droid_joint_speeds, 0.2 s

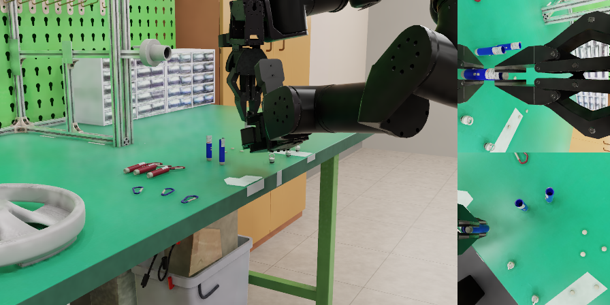R joints -68 -9 94 -88 -164 -30 -81, 413 64 119, -1 -1 -100, -63 -77 1, 7. L joints 17 28 -24 -109 15 12 -9, 406 72 62, 73 -59 -35, -63 -78 0, 13. Camera -173 1087 297, 51 -83 -22, -85 -53 0

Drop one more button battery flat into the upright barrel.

[0.01, 0.01, 0.01, -0.02, 0.01, -0.02, 0.00, 1.00, 0.00, 0.00, 0.00, 0.00, 0.00, 0.00, 0.00, 1.00]
